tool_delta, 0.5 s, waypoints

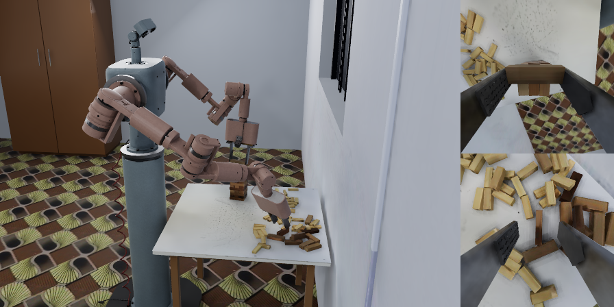R 205 887 1615, 35 87 36, 70 1 -71, 56. L 39 746 1953, -10 99 -10, -94 -6 33, 69. Camera 946, 0 34 94, 100 0 0

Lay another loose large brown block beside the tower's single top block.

R500500500500500500501 L472501495506486502489
